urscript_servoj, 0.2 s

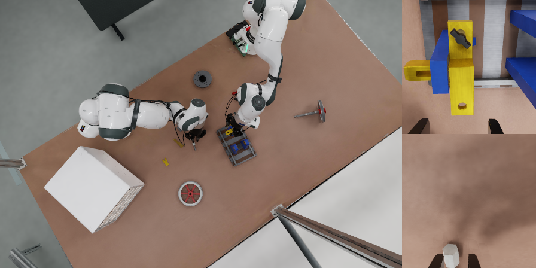R joints 26 22 29 -133 -55 135 -62, 334 -176 40, 29 -30 -91, 37 91 -18, 22. L joints -42 19 -7 -116 -18 146 -116, 415 17 169, 0 -30 -95, 99 -13 4, 52. Camera 547 -258 1466, -16 9 -98, 56 83 -1
servoj([0.4465, 0.3905, 0.4987, -2.3143, -0.9538, 2.3565, -1.0824]) # right
rq_move(191) # right
servoj([-0.7405, 0.3284, -0.1193, -2.0178, -0.3056, 2.5478, -2.0293]) # left
rq_move(106) # left

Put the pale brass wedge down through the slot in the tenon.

servoj([0.3874, 0.3196, 0.5313, -2.3156, -0.7240, 2.3477, -1.0757]) # right
rq_move(104) # left
